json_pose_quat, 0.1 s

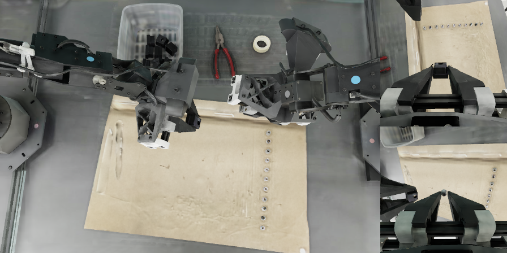R 15 -92 195, 13 44 -89, -11 -89 -45, 7. L -8 11 171, -17 -63 -76, -98 18 7, 23. Camera -168 -18 788, 24 5 -97, 4 -100 -4
{"right": {"position": [0.015, -0.092, 0.195], "rotation": [0.229, -0.970, 0.067, -0.051], "gripper": 0.007}, "left": {"position": [-0.008, 0.011, 0.171], "rotation": [0.287, 0.609, -0.712, 0.198], "gripper": 0.023}}

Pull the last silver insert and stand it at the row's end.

{"right": {"position": [0.030, -0.155, 0.114], "rotation": [0.044, -0.998, 0.043, -0.008], "gripper": 0.000}, "left": {"position": [-0.048, 0.000, 0.097], "rotation": [0.121, 0.674, -0.724, 0.076], "gripper": 0.000}}
